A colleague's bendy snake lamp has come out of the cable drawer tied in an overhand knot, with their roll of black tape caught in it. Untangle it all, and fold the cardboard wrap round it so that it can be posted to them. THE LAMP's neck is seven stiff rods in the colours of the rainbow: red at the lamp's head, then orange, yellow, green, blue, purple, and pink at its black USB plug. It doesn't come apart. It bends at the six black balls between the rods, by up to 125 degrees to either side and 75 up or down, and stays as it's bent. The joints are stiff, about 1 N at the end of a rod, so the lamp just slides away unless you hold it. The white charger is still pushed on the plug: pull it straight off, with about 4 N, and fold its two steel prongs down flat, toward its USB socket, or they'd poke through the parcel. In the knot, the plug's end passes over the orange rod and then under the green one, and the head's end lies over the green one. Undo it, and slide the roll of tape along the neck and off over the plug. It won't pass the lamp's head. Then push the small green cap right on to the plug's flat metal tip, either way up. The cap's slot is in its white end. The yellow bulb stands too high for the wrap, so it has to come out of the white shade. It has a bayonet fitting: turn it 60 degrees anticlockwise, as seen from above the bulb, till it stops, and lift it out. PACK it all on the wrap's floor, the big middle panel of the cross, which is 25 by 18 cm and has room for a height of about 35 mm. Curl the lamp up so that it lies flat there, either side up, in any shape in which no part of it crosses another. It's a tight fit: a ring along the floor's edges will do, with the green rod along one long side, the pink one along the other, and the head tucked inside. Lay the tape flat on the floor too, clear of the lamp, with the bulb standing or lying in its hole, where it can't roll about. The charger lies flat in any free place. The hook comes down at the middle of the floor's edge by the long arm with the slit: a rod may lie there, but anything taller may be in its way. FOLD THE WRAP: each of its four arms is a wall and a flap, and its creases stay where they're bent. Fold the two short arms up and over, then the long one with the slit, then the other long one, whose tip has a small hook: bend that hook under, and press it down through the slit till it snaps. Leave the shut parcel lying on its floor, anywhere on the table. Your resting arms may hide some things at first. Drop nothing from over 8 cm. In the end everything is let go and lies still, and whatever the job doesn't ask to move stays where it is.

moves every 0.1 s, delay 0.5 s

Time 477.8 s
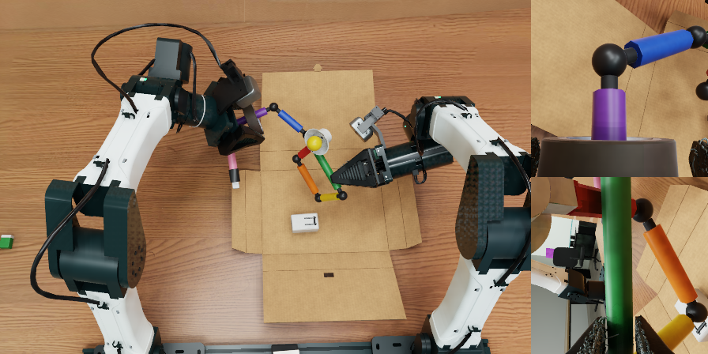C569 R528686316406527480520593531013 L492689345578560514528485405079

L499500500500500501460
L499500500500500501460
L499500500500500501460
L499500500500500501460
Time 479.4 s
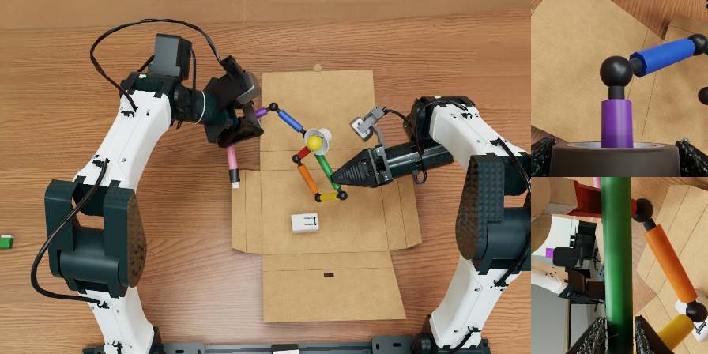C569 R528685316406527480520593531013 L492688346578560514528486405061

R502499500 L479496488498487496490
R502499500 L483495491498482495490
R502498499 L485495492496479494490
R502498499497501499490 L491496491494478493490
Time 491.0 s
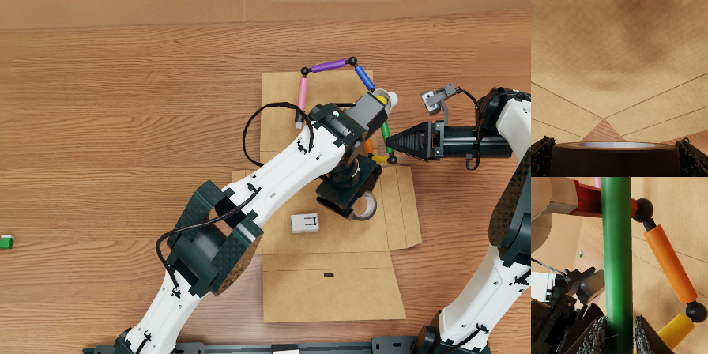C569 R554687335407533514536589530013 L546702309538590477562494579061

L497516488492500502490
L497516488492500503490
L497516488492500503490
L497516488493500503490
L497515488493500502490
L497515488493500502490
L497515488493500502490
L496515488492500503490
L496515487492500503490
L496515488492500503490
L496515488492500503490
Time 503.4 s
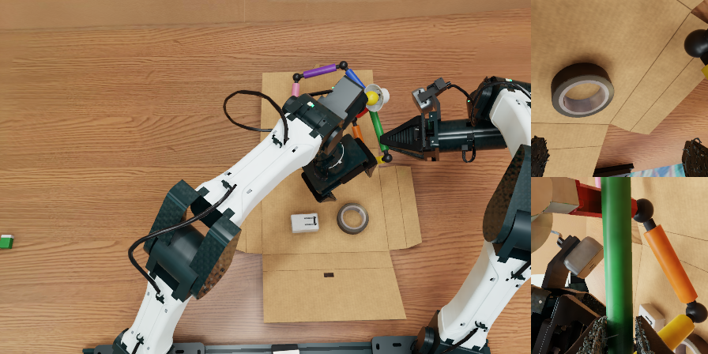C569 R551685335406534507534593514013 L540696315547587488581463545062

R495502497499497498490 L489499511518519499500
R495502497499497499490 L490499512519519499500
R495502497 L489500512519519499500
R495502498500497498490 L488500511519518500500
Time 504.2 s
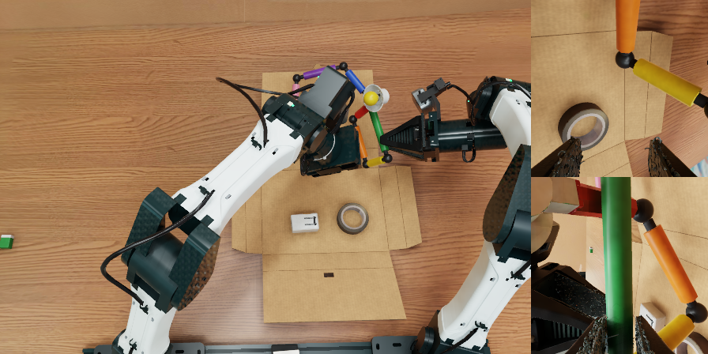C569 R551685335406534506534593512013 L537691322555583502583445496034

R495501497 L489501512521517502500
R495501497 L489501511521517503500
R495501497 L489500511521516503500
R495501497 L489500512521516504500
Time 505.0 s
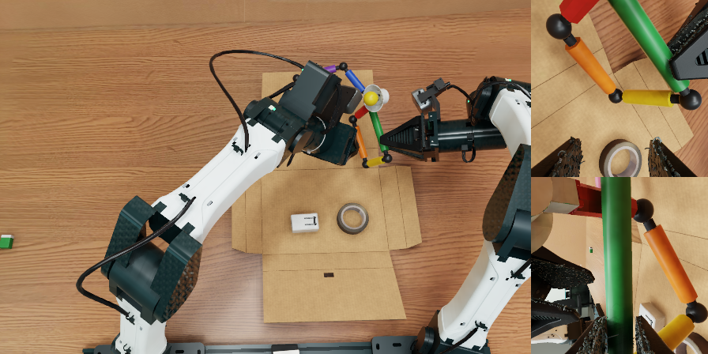C569 R551685335406534506535593513013 L534687330562577518571455446034

L489501511522514506500
L488501512522514507500
L489502512522513508500
L489502512522513508500
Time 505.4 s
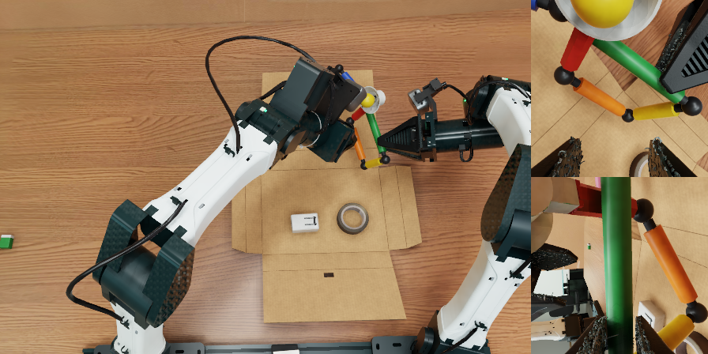C569 R550685335406535504535593513013 L533684335564572525562471427034

L491503512521513508500
L492504512520512507500
L498510511514508506500
L501516508507504505500
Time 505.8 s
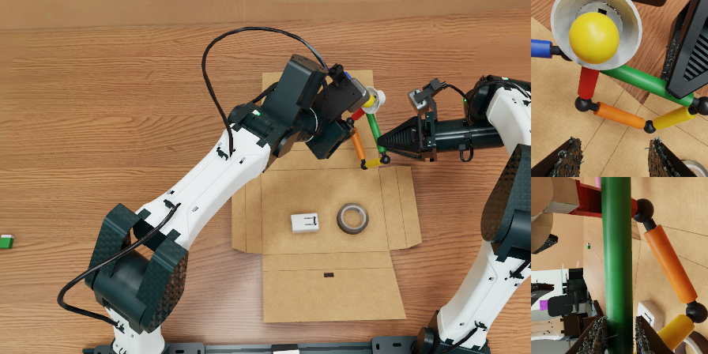C569 R550685335407535504536592514013 L532681339566567533551491414034

L504519507502502504500
L506523507499501504500
L505523507498500504500
R502500501500501500490 L505522506498500503500
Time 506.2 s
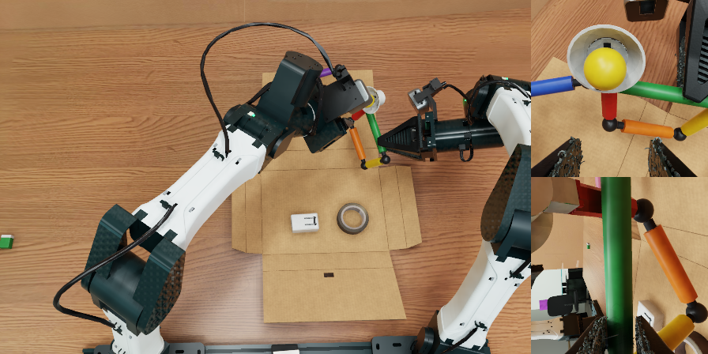C569 R550685335407535504536592514013 L532679344568562539540513409034

R505500502501502500490 L504519504499501503500
R508501503501503500490 L504518504
R510501505502504500490 L504518504498501502500
R509501504502503500490 L504518503498501502500
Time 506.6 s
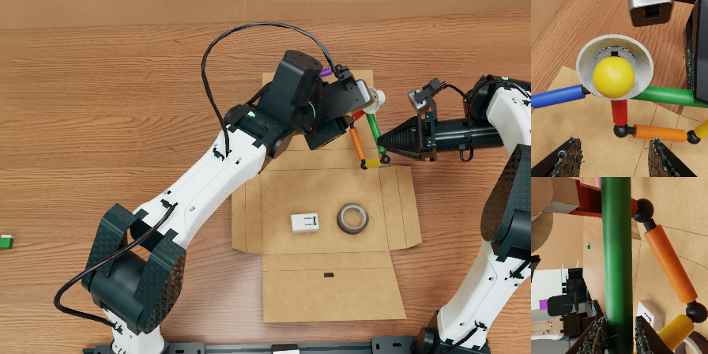C569 R550685335407535504536592514013 L532678346568561542539519410034

R508500503501503500490 L504518503498501502500
R508500502 L504518503498501502500
R507500502 L504518503498501502500
R507500502 L504518503498501502500
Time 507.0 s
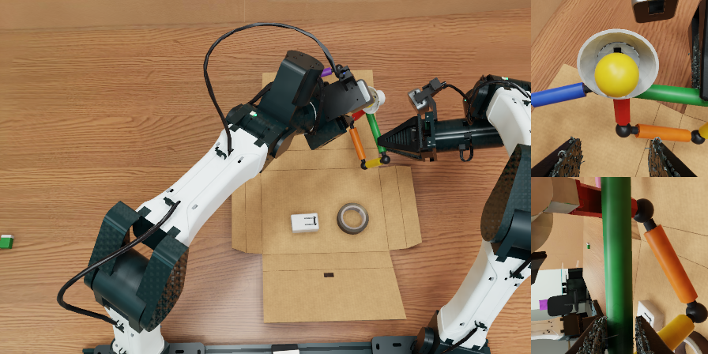C569 R550685335407536504536592514013 L532679347567561542539519410034

R507500502 L503516502498501502500
R507500502 L502509501
R507500502 L502502501
R505500501 L502498501
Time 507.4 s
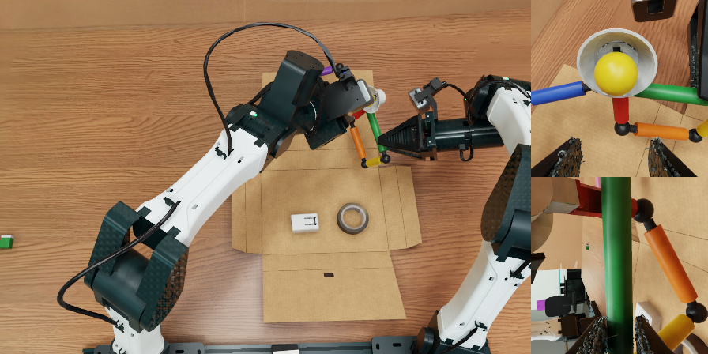C569 R550685335407536505536592515013 L532679347567561542539520410034

R503500500
hold
hold
hold
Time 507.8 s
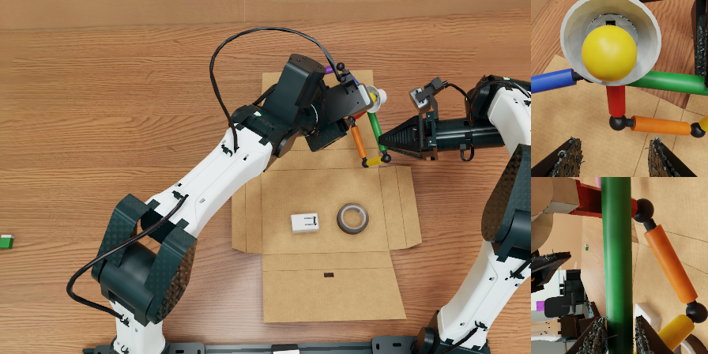C569 R551686335407536506536592516013 L532684347566563541538518409034

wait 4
R499499498
hold
hold
hold
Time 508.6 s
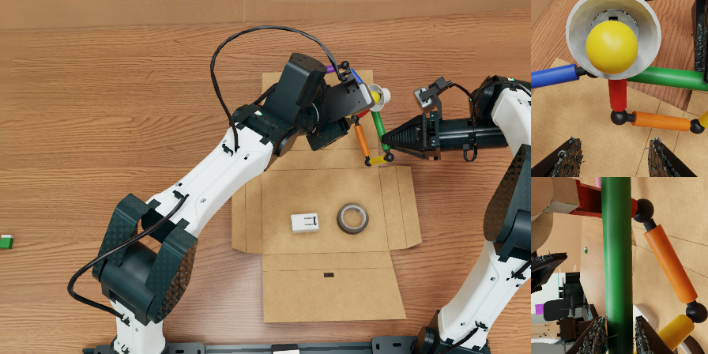C569 R552686336407536507537592515013 L533683347566563541538519409034

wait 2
R500498500
R500498500
R500498500
R500498500 L499514500497501497500
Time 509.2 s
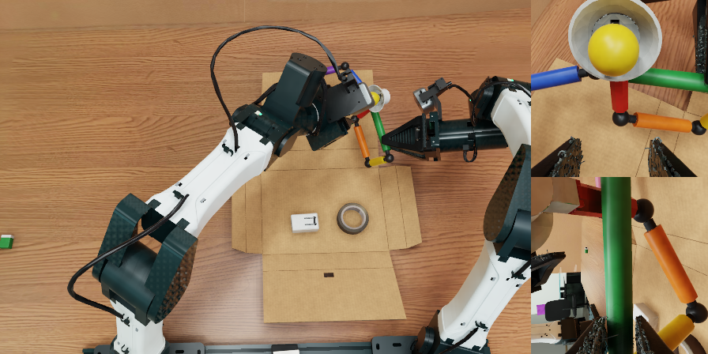C569 R552686336407536507537592514013 L533683347566563541538519409034

R500498500 L499527501494501493500
R500498500 L497530498492501495500
R500498500 L502530497491502494500
R500498500 L507517504495502492500
R500498500 L508510506497502491500
R500498501 L507513504496500495500
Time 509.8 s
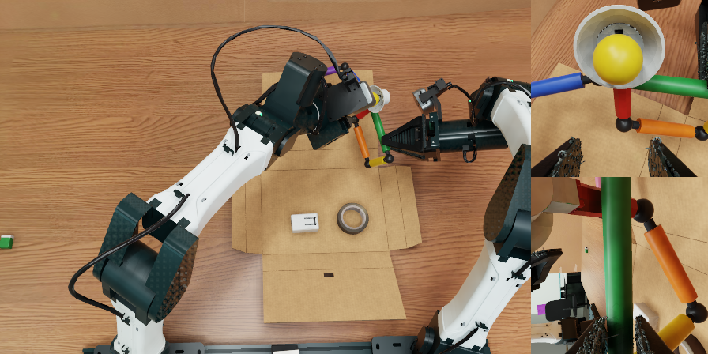C569 R552686336407536507536592514013 L534683349568560542538520410034

R499498501 L505512503496499497500
R499498500 L505509504497498498500
R499498500 L504505505498498499500
R499498500 L505502505
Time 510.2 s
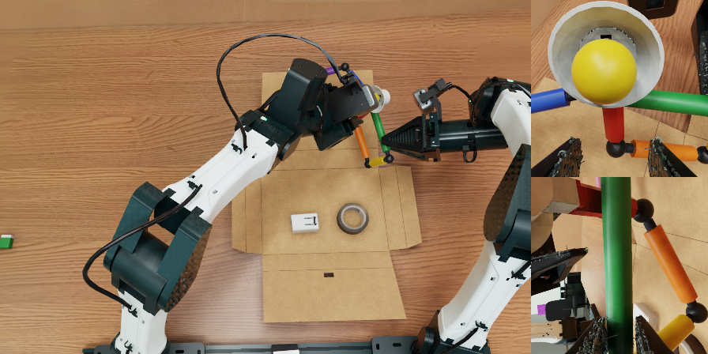C569 R552686335407536507536592514013 L539687350575554539536517408034

R500497501 L506501504500499499500
R500497501 L506503504
R500497501 L506505504500499501500
R500498501 L503504504
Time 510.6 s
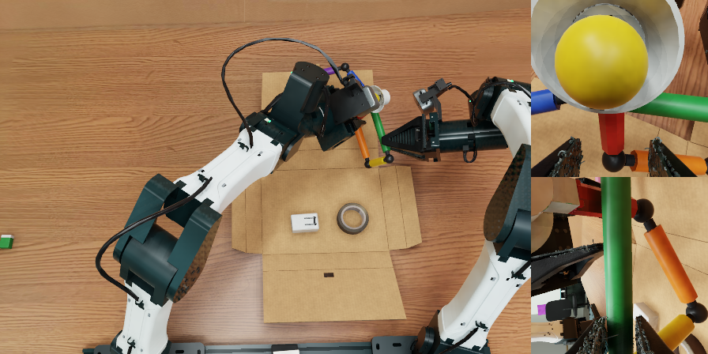C569 R552686335407536507536592514013 L541691351576553538536514408034

R500498501 L500502503
R499498501 L498502502
R499498501 L498502501
R499498501 L498502501
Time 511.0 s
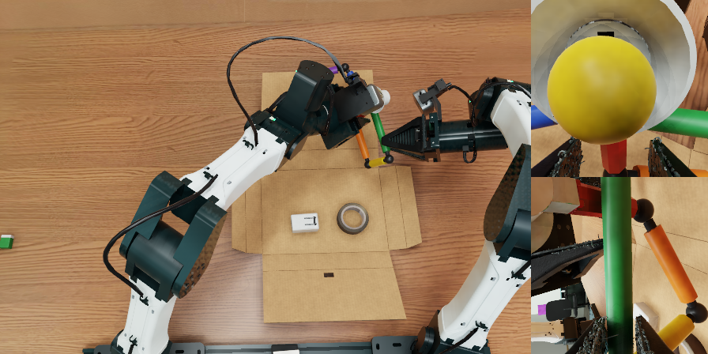C569 R552686335407536507536592514013 L543692353577552538535515408034

R499498501 L499502501
R499498501 L499502501
R499498501 L499502501
R499498501 L499502500
R499498500 L499502500
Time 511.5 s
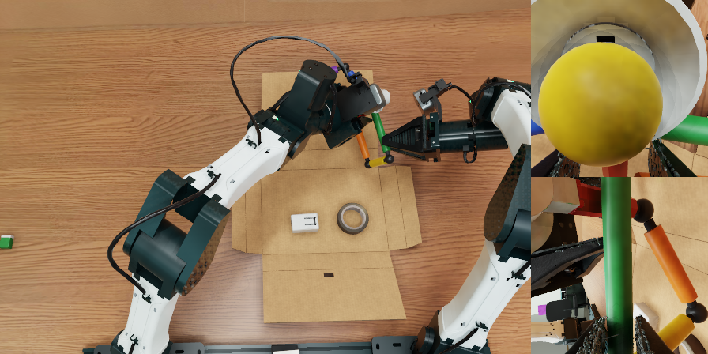C569 R552686335407536507536592514013 L544692353576552538536515408034

R499498500 L499502500
L499502500
L499502500
L499502500
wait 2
L500501500499500500466
L500501500499500500466
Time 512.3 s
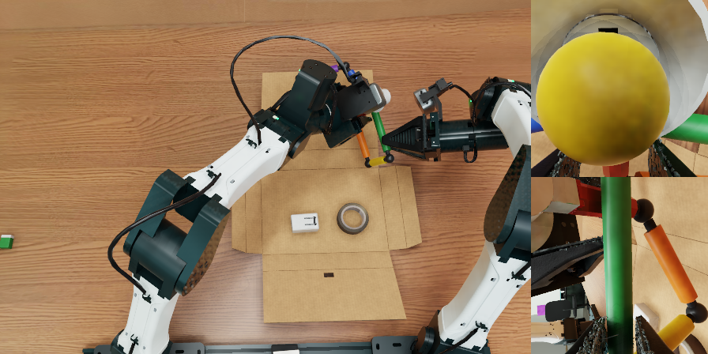C569 R552686336407536507536592514013 L544692353576552539536516408034

L500500500500500499488
L500501500500500499488
L500501499500500500488
L500501499
hold
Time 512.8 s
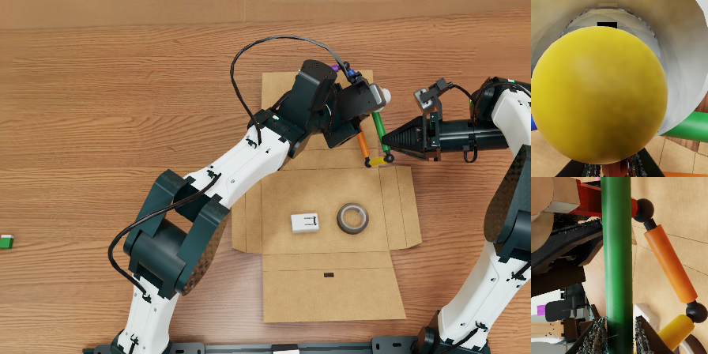C569 R552686336407536507536592514013 L543692353576553539536515408013

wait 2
L499502499501499500490
L498504498501498501490
L495511494501496503490
L493517490501494505490
L487522483501492507490
R500498501 L482525477501490507490
R499497502 L477524470499490507490
R499497503 L475525465497491507490
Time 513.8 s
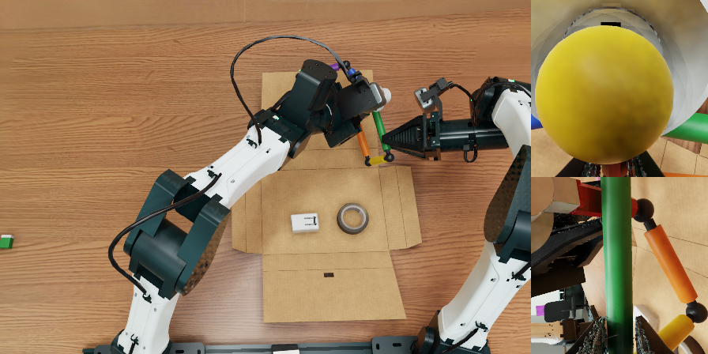C569 R552686336407536508537592515013 L544692354576552540537516408013

R500498504503500502490 L476521460496494507490
R504498505504501501490 L478517455495497507490
R505498506505501501490 L481507454494500506490
R505498506505501501490 L485496456493501503490
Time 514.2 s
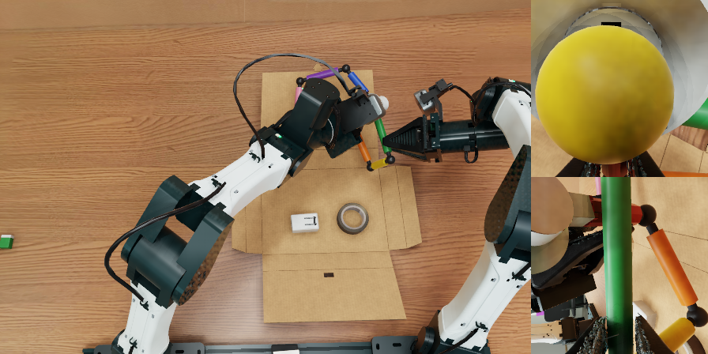C569 R552686335407537506538592513013 L542696351570551549545522413013

R505498506505501501490 L493487459489501497490
R505499506505501501490 L499482462486501492490
R505499506505501500490 L504484467483498487490
R505499506505501500490 L508486469481497484490
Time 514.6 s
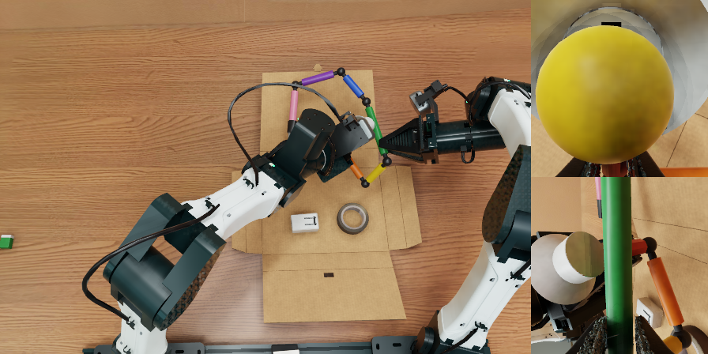C569 R550686334407537504537592511013 L535701341561557555551524418013

R505500505504501500490 L511488471480494483490
R505500505504500499490 L513488473480492483490
R504501505504500499490 L513487475480490485490
R504501505504500499490 L512485477481489486490
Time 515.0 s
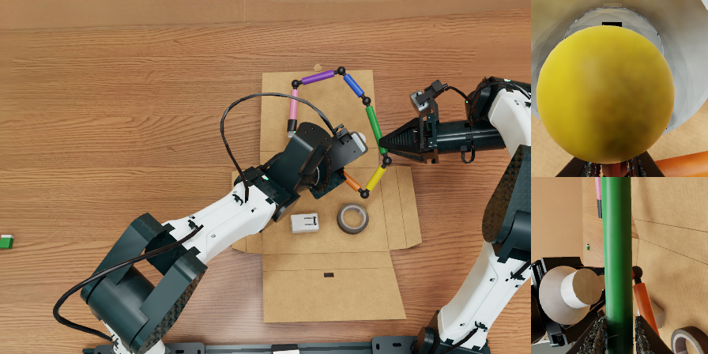C569 R551686334407536505536593511013 L531700333557563552555518418013

R503501504504500499490 L512484480481488487490
R503501504504500499490 L512482485482486489490
R503501504504500499490 L511481488483485491490
R503501504504500499490 L511481491483485492490
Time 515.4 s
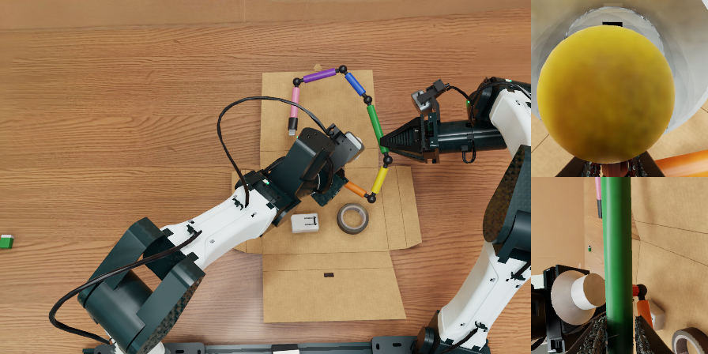C569 R551685335407535506536593511013 L532702328557566548565499424013

R503501503503500499490 L511482493483484492490
R503501503503500499490 L511484496483484493490
R503502503503500499490 L511486496483484494490
R503502503 L511486497483484494490
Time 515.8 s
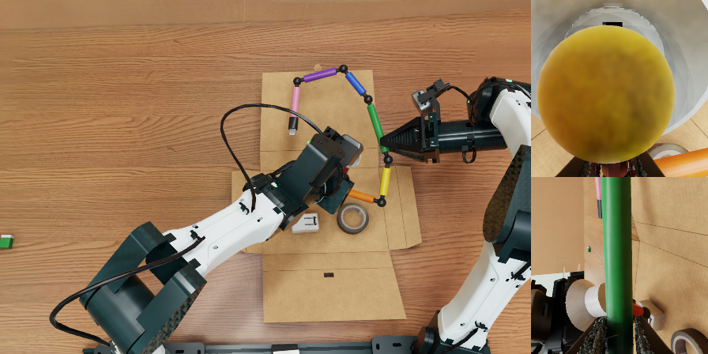C569 R551685335407535506536593511013 L533703322554573542575482436013

R503502502 L511486496482484495490
R503503502 L511486496482485495490
R503504501502499498490 L511486496482485495490
R503505501502499497490 L511487495481486496490
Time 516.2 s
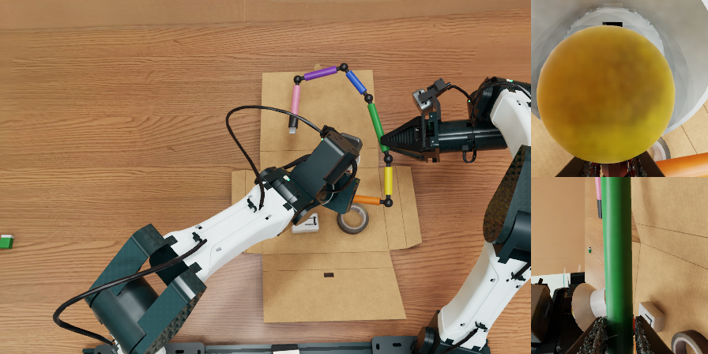C569 R551685335407535507535593512013 L534702318548580536584471454013

R504505501502499497490 L511486495481486496490
R504505501502499497490 L510486495481487495490
R503505501502499497490 L510485495481487495490
R504505500502499497490 L509485495481487495490
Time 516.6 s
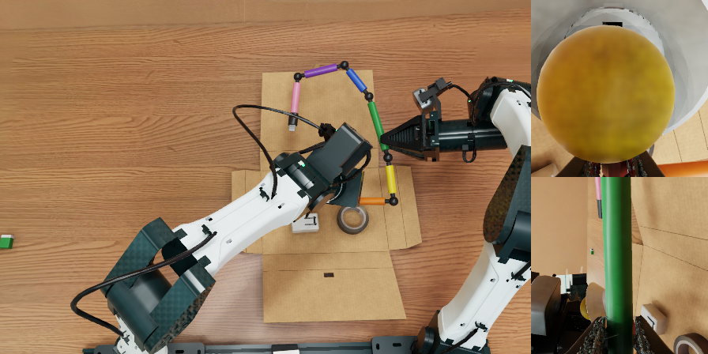C569 R551684335406533508534593512013 L535701315540588527590467474013

R504505500502499497490 L509486496483488495490
R504506500502499497490 L507487498485489494490
R504506500501499497490 L505488500488491494490
R504506500501499497490 L504488502491493494490
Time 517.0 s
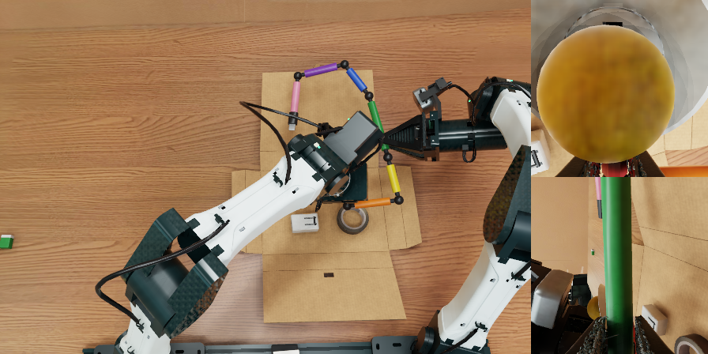C569 R551684336406533508534593512013 L537699312534593513594466493013

R504506500501498497490 L503489504495495495490
R504506500501498497490 L502489505497496495490
R504506501502498496490 L500491507498496495490
R504507501502499496490 L498494509499497495490
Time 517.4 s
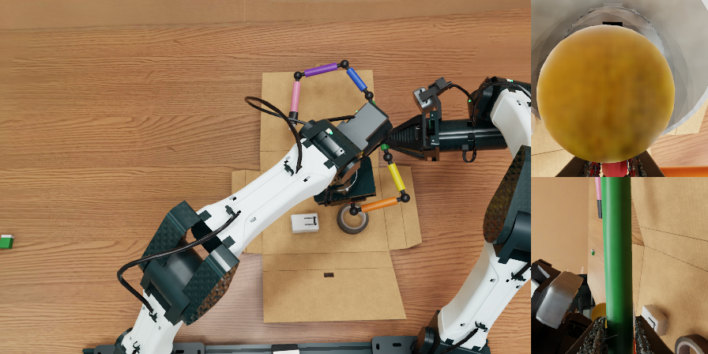C569 R551684336406533508534593512013 L539697309533594501594467507013

R504507501502499496490 L497496510499497495490
R504507500501499497490 L495498511500497495490
R504508499499499497490 L494501510500498495490
R503508499499499497490 L494500507500498496490
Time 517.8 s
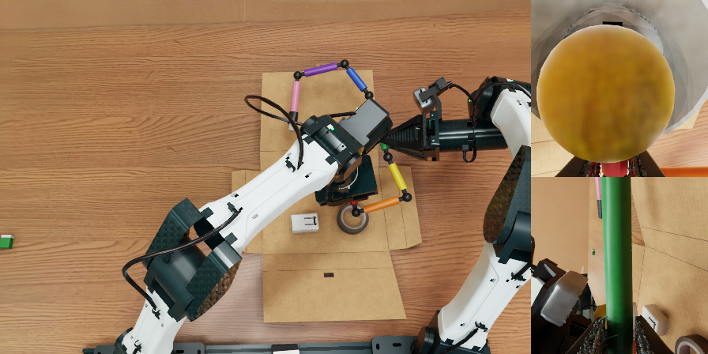C569 R551684335406533508534593513013 L539697309534594497594467511014

R502508499498499497490 L493498506500498497490
R502508499498499497490 L492497506
R502508499498499497490 L492496505
R502507499497499497490 L492496505
